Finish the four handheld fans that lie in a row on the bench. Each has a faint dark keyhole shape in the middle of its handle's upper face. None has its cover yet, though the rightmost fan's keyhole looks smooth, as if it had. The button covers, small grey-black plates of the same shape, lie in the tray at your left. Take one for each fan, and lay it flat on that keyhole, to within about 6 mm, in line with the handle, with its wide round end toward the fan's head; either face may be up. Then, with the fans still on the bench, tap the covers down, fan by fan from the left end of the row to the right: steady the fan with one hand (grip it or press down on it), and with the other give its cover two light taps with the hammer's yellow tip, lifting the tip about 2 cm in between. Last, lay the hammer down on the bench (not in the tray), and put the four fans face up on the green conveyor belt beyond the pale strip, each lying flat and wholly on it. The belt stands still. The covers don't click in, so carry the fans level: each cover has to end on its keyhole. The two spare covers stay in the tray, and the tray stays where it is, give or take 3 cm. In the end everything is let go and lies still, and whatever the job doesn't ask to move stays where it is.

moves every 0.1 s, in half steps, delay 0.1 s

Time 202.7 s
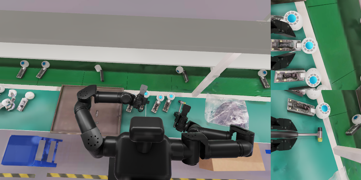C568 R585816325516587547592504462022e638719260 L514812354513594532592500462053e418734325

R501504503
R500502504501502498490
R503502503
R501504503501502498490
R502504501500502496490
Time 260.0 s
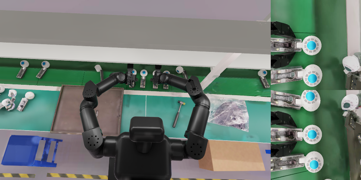C568 R544823403504594534599500489047e586714326 L491823406504594534599499490047e428735328

hold
R500500500500500500509 L501500498500500500509
R500498500500500500509 L501500498500500500509
R500498500500500500507 L499500497500500500507
hold
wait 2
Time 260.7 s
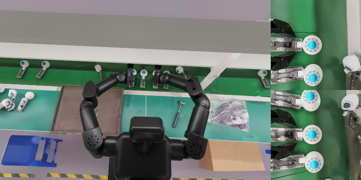C568 R544823403504594534599500489055e587713326 L491823405504594534599499489055e427735328

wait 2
R499478491 L500476494
R499456482 L500454485
R495442485 L502440486
R495442485 L502440486
R495438476 L502438475
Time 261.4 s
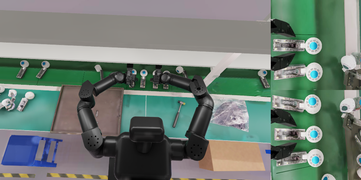C568 R544815399504594534599500489055e591709325 L490815402504594534599500490055e422733327

R495436465e545480480 L499434465
R492434462e546484478 L501432461e463498485
R490436461 L501432461e467498484
R492460477 L506462474
R495484496 L505488493
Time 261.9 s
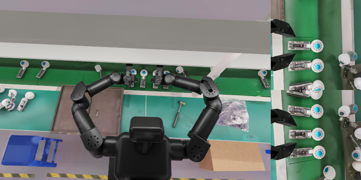C568 R543800390504594534599500489055e600704321 L489800394504594534599500490055e414730324

hold
hold
hold
hold
hold
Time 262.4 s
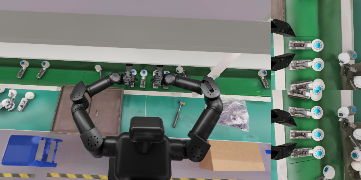C568 R543799390504594534599500489055e600703320 L489799393504594534599499490055e414730324

hold
hold
hold
hold
hold
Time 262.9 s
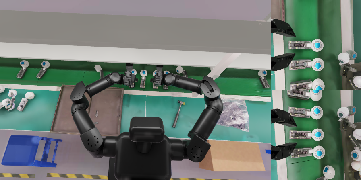C568 R543799390504594534599500489055e600703320 L489799393504594534599499490055e414730324

hold
hold
hold
hold
hold
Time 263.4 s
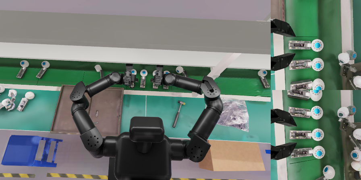C568 R543799390504594534599500489055e600703320 L489799393504594534599499490055e414730324

done
